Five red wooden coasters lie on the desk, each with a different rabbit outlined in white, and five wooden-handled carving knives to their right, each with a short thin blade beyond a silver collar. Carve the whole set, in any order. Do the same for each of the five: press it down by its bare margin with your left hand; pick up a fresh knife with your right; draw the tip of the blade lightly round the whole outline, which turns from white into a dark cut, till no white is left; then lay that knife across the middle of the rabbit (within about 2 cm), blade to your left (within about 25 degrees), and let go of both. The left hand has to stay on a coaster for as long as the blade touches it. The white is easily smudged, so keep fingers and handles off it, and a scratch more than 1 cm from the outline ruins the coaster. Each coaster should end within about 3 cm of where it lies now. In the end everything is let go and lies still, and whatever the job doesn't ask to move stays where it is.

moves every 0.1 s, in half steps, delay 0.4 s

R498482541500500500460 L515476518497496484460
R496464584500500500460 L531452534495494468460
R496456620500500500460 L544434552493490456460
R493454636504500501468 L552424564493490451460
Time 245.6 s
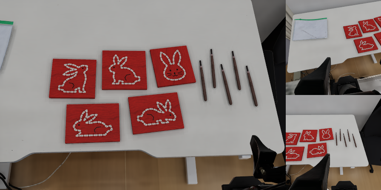C567 R572618284496565575600499507100 L420627273501576565599509489100

R493468642504500501481 L557428571491488450460
R496480644506502500493 L558430573491486450462
R493496642 L561436576489486451478
R493506642 L561440578487486452495
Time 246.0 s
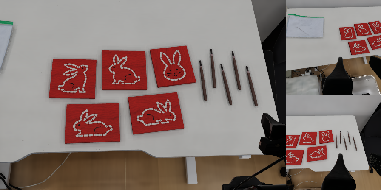C567 R572615296495568573600499507048 L424622277509579561600494493047

R492522641504500501500 L563448584485484452500
R492532639 L564452586483482453500
R491544630 L567458587481480454500
R490554627 L567464587480482456500
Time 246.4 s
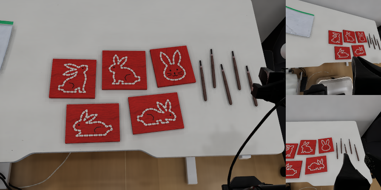C567 R571614318496568573600499507036 L433614288525579556595469502000

R489568618 L571470587478482457500
R489574614504498501500 L574476589478480457500
R490584603 L578482589476480457500
R490592597 L578488589475478460500
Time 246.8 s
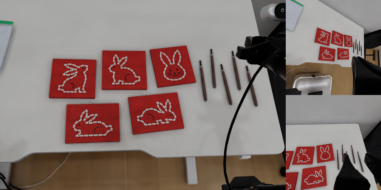C567 R570622340496569572600499506036 L443608300538578550584448517000

R490600586506498500500 L580496588474478462500
R489606578506498498500 L581502586474478462500
R491612565 L582508583472476463500
R490616556 L586514582472476463500
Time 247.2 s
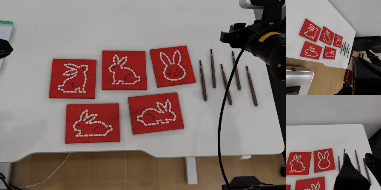C567 R569637356496570571600500506036 L455606313550575544568435534000

R494620536500498500500 L588522581471476466500
R494620519494496500500 L589528579471476466500
R495620493483498500500 L588534575470474468500
R495622474476498498500 L589540571468474469500
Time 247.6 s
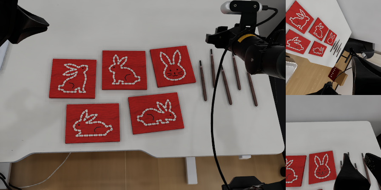C567 R567657367495571571600500507036 L469608326558572538550432553000

R497604473478498497500 L589548566468472471500
R499586479485498499500 L590554564468472471500
R498560488491498499500 L591562559467472471500
R498542494 L592566557467472473500
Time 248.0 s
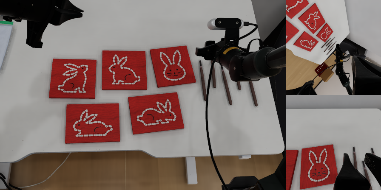C567 R567678368495576565600500508036 L483615338564569534531437571000

R497526499500500500500 L592572550465470474500
R499516503 L590578545466470476500
R498506505 L587584537464468477500
R498502507 L586590533465468478500
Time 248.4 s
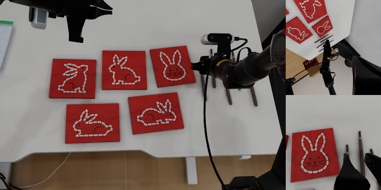C567 R567693363496582557600500508036 L497625348568567531511449585000

R498500507 L584596528466468480500
R498500507 L583600524466468480500
R498500505 L580606516466468482500
R498500505 L578608511464466483500
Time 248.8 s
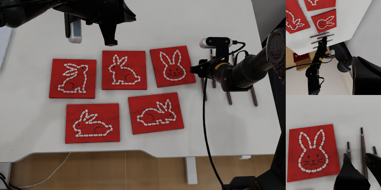C567 R567695362496583556600500508036 L511639355570565529492467594000

L574612493471478489500
L569614480477490495500
L563614467483502500500
L556616461484506503500
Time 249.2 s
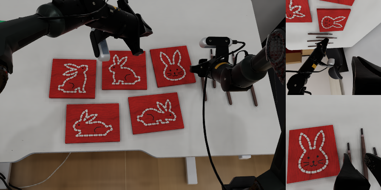C567 R567695363496582557600500508036 L523657358570565528473488595000

L542598464489506504500
L532582470491504505500
L522556477495502504500
L519536487
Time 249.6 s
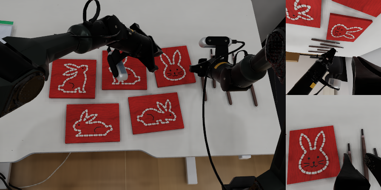C567 R567695363495582557600500508036 L533677355569569523468501595000

L514520493
L512510498502502499500
L512502498
L512498498
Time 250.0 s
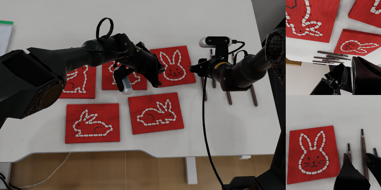C567 R567695363496582557600500508036 L536691350567572517470506595000

L510496499
L510496499
L512496498
L510498499
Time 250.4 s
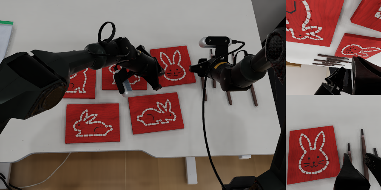C567 R567695363496582557600500508036 L536694349567573517470506595000

L509498497
L505498496
L503498497
hold
hold
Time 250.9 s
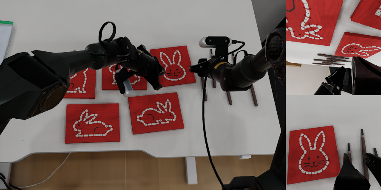C567 R567695363496582557600500508036 L537694349567572517470505595000

hold
R501514508498498501500 L504516499
R500528519 L505530496
R500540525 L506542494
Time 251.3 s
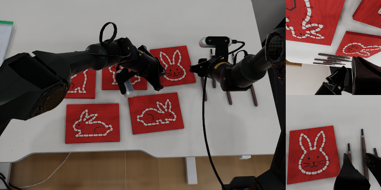C567 R567695363496582557600500508036 L538693349567572517470505595000

R501542521 L506544494498500501500
R503532514496500499500 L508532497
R504528505 L504524501
R504524501 L503520501
R505526496 L501518502
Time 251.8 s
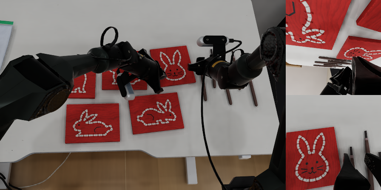C567 R566700367495582557600500509036 L538698348567572516471506595000

R505520496 L501516502
R504516501 L499516504
R505514502 L499516504
R503510503 L499512504
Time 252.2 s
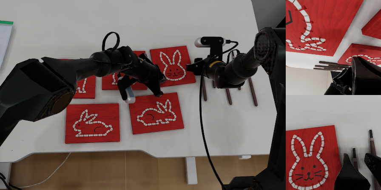C567 R566704368495583556600500509036 L539702347567572516471507595000

R504506501 L499512504
R504500501 L497514503
R504500501 L496514501
R504498501 L496514499
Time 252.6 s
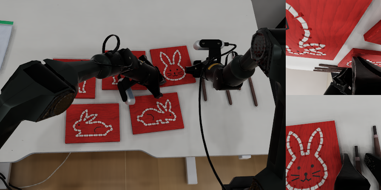C567 R566707368495583555600500509036 L539705347567572515471507595000

R504498501 L494514500
L494514500
L494514500
L494514500
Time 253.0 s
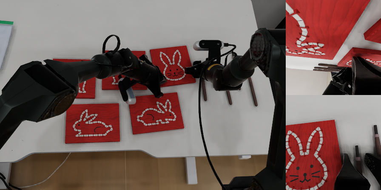C567 R566708368495583555600500509036 L540705348568572516471506595000

L494514500
L494512500
L493512498
L493512498
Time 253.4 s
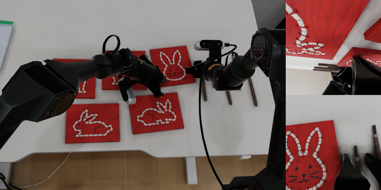C567 R567708368495583556600500508036 L540705348568571516471506595000

L493510498
L495510498
L495510498
L495508498
L496508499
L496508499
L496508499
L496508499
L496508499
L496508499
L496508499
L496508499
L496506499
R500500500500500500464 L496508499
R500500500500500500464 L496508499
R500500500500500500479 L496508499
R500500500500500500493 L496508499
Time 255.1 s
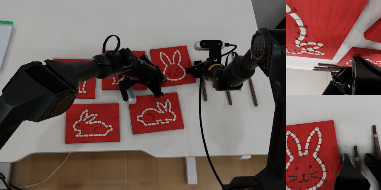C567 R567708368495583556600500509036 L540705348568571516471506595000

R500500500500500500493 L496508499
R500500500500500500493 L496508499
L496508499
L496508499
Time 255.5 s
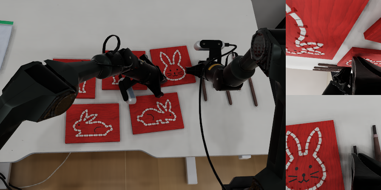C567 R567708368495583556600500509007 L540705348568571516471506595000

L496508499
L496508499
L496508499
L496506499
L496506499
L496508499
L496508499
L496508499
L496506499
L496506499
L496508499
R500476500 L496508499
R500450500 L496508499
R500412500498502501493 L496508499
R502388499496504501493 L496506499
R505406496490518508493 L496508499
R509434495486530514493 L496508499
R507470491480538522493 L496508499
R502486495481542524493 L496508499
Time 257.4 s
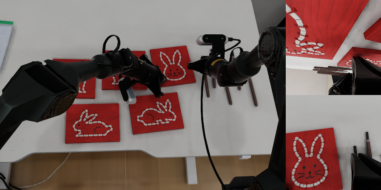C567 R567698368495582557600500509007 L540705348568571516471506595000

R494492502482542528493 L496508499
R491494505484542527493 L496508499
R483496506485540529493 L496508499
R479496505485538529493 L496508499
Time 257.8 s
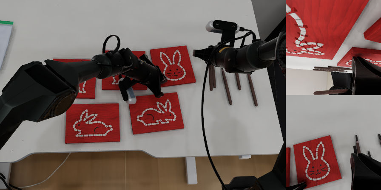C567 R568687368497586551600507494007 L540705348568571516471506595000

R474496505483538531493 L496506499
R472498504483538531493 L496508499
R469500502482538532493 L496508499
R468502501481538530493 L496508499
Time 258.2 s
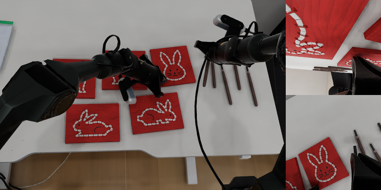C567 R568687369497589545594518471007 L540705348568571516471506595000

R469506496478538529493 L496508499
R470508494476538528493 L496508499
R468510492476538528493 L496506499
R468508494477536525493 L496508499
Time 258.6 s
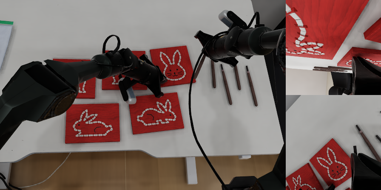C567 R566685371491592539582529451007 L540705348568571516471506595000

R464506494478536527493 L496508499
R460504495476536528493 L496508499
R454502497476536530493 L496506499
R449502499475536532493 L496506499
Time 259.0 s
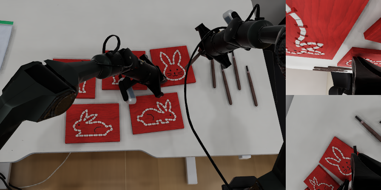C567 R563685371486593532564534431007 L540705348568571516471506595000

R443500501476534534493 L496508499
R439498502477532536493 L496508499
R437498503477532536493 L496508499
R434496504477530538493 L496508499
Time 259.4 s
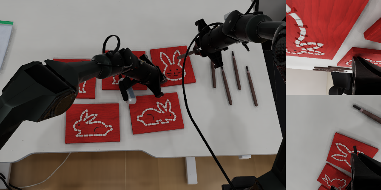C567 R559685372479594526544533417007 L540705348568571516471506595000

R432496505477530538493 L496508499
R432496505475528538493 L496508499
R430496506475528538493 L496508499
R430496506475528538493 L496506499
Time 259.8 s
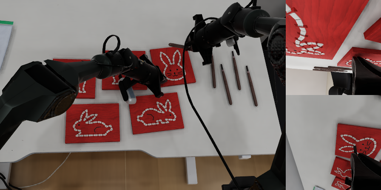C567 R552685373468592523522530407007 L540705348568571516471506595000

R430500506473526539493 L496508499
R430506506473526539493 L496508499
R446524510479520531493 L496508499
R461538516484514521493 L496508499
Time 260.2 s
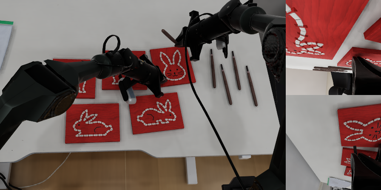C567 R545685376455587520500523403007 L540705348568571516471506595000

R475538519491508512493 L496508499
R481532519496504506493 L496508499
R484518514 L496506499
R485510512 L496508499
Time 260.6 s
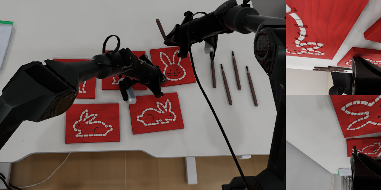C567 R538688378444581519483511402007 L540705348568571516471506595000

R485504505 L496508499
R485502501 L496506499
R487500498 L496508499
R486500496 L496508499
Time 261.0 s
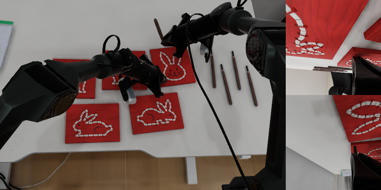C567 R537693381443580519480509402007 L540705348568571516471506595000

R486502496 L496508499
R489502493 L496508499
R492500494 L496508499
R495498498 L496508499
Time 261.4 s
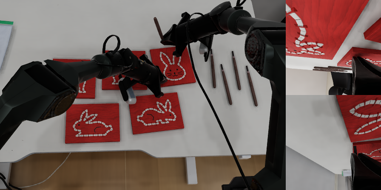C567 R537693382443580520479510403007 L540705348568571516471506595000

L496506499
L496508499
L496508499
L496508499
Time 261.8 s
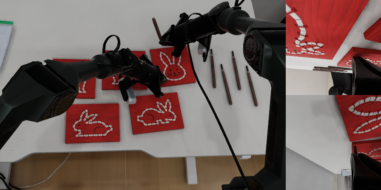C567 R535693381442580519480509402007 L540705348568571516471506595000

L496508499
R501516496 L496508499
R500530489496502499493 L496506499
R500532489 L496508499
R504532492 L496508499
R504528499 L496508499
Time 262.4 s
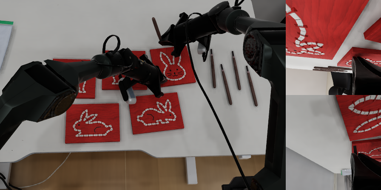C567 R535693381442579518480508402007 L540705348568571516471506595000

R505526502 L496508499
R504524505 L496508499
R505518507 L496508499
R505516507501500497493 L496508499
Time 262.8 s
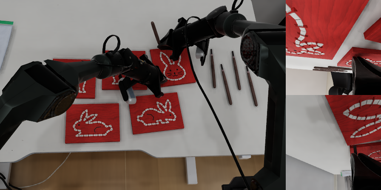C567 R535698379442580516480505402007 L540705348568571516471506595000

R504516505 L496506499
R503516503 L496506499
R504512501 L496506499
R504510501 L496508499
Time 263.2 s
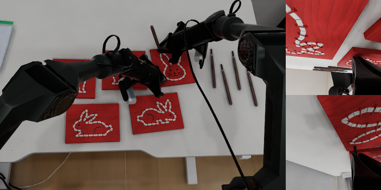C567 R535702379442580516479504402007 L540705348568571516471506595000

R504510501 L496508499
R504510501 L496508499
R504508501 L496508499
R504508501 L496508499
R504508499 L496508499
R501508497 L496506499
R501506497 L496508499
R501506497 L496508499
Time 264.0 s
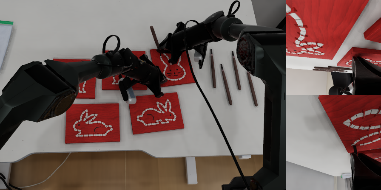C567 R535702379442580516480504402007 L540705348568571516471506595000

R501506497 L496508499
R501506497 L496508499
R502506499 L496508499
R502506499 L496508499
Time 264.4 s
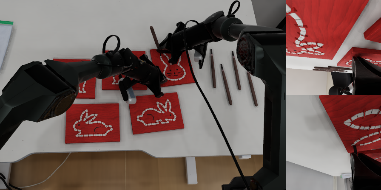C567 R535702379442580516480505402007 L540705348568571516471506595000

R502504499 L496506499
R501504497 L496508499
R502504499 L496508499
R502504499 L496506499
R502504499 L496508499
R503506497 L496508499
R503508497497500499493 L496508499
R502510489496500499493 L496508499
R502510480494500500493 L496508499
R500510477493500498493 L496506499
R501512472491500499493 L496506499
R503512467491498499493 L496508499
R504512463489498500493 L496508499
R506510462489498500493 L496506499
R509510459487498498493 L496508499
R508510457487496498493 L496508499
R507510453485496499493 L496508499
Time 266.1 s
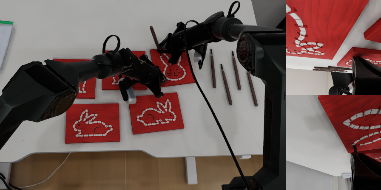C567 R535703379442580517479505402007 L540705348568571516471506595000

R509510452485496499493 L496506499
R512510451485496499493 L496508499
R515510452485498499493 L496508499
R517510452485498501493 L496506499
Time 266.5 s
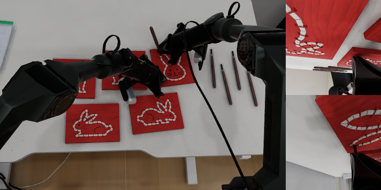C567 R535702379443580517477505403007 L540705348568571516471506595000

R520510455485498501493 L496506499
R521510457485500501493 L496508499
R523510458485500501493 L496508499
R523510458485500501493 L496508499
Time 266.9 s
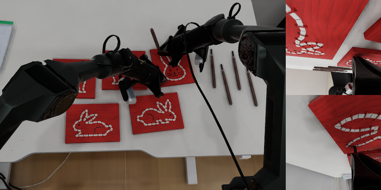C567 R535703376443581516477503403007 L540705348568571516471506595000

R524510460485500501493 L496508499
R526510459485500501493 L496508499
R526510459485500499493 L496506499
R525510457485500499493 L496508499
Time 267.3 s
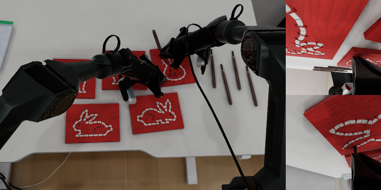C567 R537703375443581515475501403007 L540705348568571516471506595000

R520510461487498500493 L496508499
R519510464487498500493 L496508499
R516508467489496500493 L496508499
R515506469489498500493 L496508499
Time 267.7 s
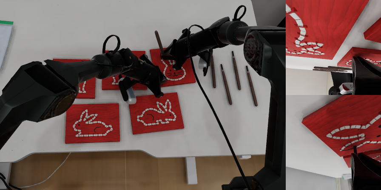C567 R539703373443581514474499403007 L540705348568571516471506595000

R512492473493496498493 L496508499
R508478474496496499493 L496508499
R507482476496496499493 L496508499
R505488483496496501493 L496506499
R504496488494496502493 L496506499
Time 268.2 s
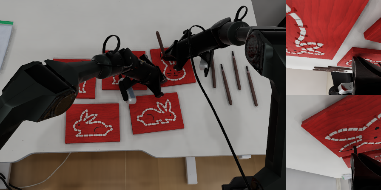C567 R539703372443581514474498404007 L540705348568571516471506595000

R502502489494496502493 L496508499
R501506485492496503493 L496508499
R500510481492496501493 L496508499
R497510473492496501493 L496508499
